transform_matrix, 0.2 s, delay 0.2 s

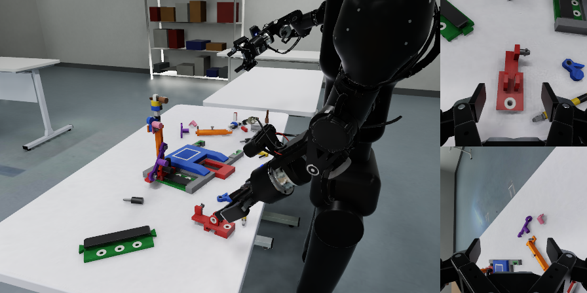R 492 -381 253, 65 55 -52, -18 -56 -81, 87. L 233 359 69, 72 -14 -68, -11 -99 9, 66. Camera 28 912 470, 34 -85 -40, -93 -37 0
right matrix: 0.736 -0.182 0.653 0.492 -0.623 -0.558 0.547 -0.381 0.265 -0.809 -0.524 0.253; gripper: 0.087
left matrix: 0.687 -0.114 0.718 0.233 -0.014 -0.989 -0.144 0.359 0.727 0.089 -0.681 0.069; gripper: 0.066

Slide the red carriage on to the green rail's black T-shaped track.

right matrix: 0.736 -0.181 0.652 0.492 -0.624 -0.557 0.548 -0.381 0.264 -0.810 -0.523 0.253
left matrix: 0.695 -0.120 0.709 0.219 -0.054 -0.992 -0.115 0.360 0.717 0.042 -0.696 0.061
